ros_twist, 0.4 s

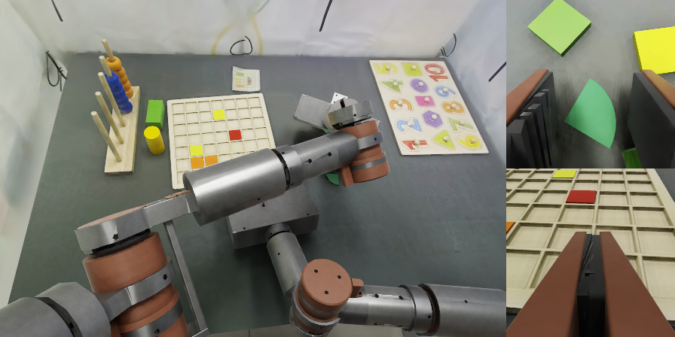R 470 91 28, 92 16 -37, 17 -99 0, 0. L 593 -85 24, 53 -25 -81, -43 -90 0, 31. Camera 205 163 564, 46 -12 -88, -8 -99 9

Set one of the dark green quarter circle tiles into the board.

right_twist: {linear: {x: 0.000, y: 0.000, z: 0.000}, angular: {x: 0.00, y: 0.00, z: 0.00}}
right_gripper: {position: 0.000}
left_twist: {linear: {x: -0.001, y: 0.001, z: -0.009}, angular: {x: 0.00, y: 0.00, z: 0.00}}
left_gripper: {position: 0.031}
